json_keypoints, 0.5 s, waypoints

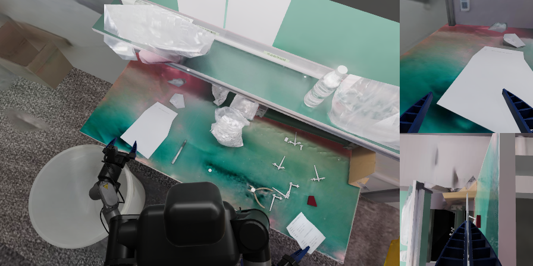R -127 -517 46, 53 -85 3, 0 -3 -100, 2. L 434 321 75, 92 -26 -28, -26 -97 3, 102. Camera 57 -42 1172, 34 -2 -94, -7 -100 0
{"right": {"points": [-190.8, -415.2, 43.0, -126.7, -516.2, 57.1, -126.8, -517.0, 35.4]}, "left": {"points": [323.0, 352.3, 108.4, 418.1, 262.5, 76.4, 449.9, 380.4, 73.0]}}

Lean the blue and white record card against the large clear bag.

{"right": {"points": [-96.6, -374.6, 95.8, 3.9, -427.0, 136.5, 4.8, -435.4, 118.4]}}
